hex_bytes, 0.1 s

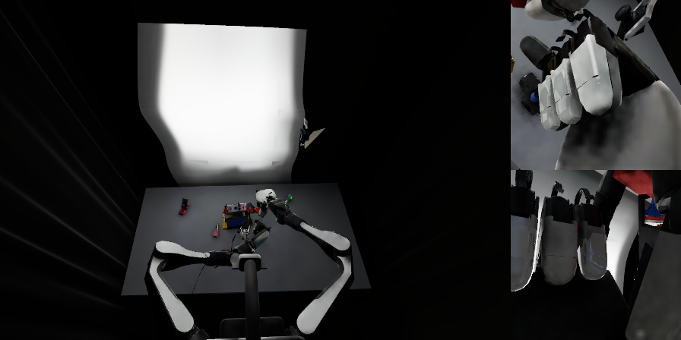R 51 1092 588, -53 84 -9, 15 -1 -99, 22, tips 31 98 74, 33 50 79, 25 75 10, 40 75 -2, 55 74 -17. L 6 1081 509, -29 70 66, 95 13 27, 40, tips 34 -106 71, 34 -39 74, 16 -73 11, 30 -72 -4, 44 -72 -18. Camera 1192, 2 79 62, 100 -3 0

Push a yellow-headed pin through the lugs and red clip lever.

800800800800800800FFF8008008008008008008008008008008008008008008007F47FA8298008008009CA800800800800800800800800800800800800800800800
